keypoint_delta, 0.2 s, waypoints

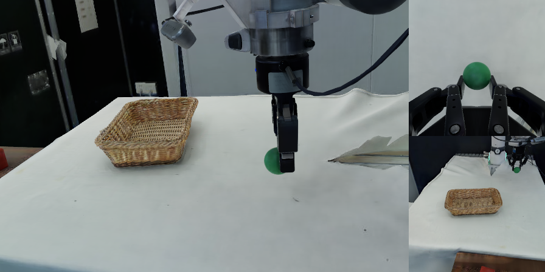R 98 296 606, 1 100 0, 9 0 100, 43. Camera 388, -4 37 93, 99 10 0

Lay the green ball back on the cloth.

R498555495505500541498499461
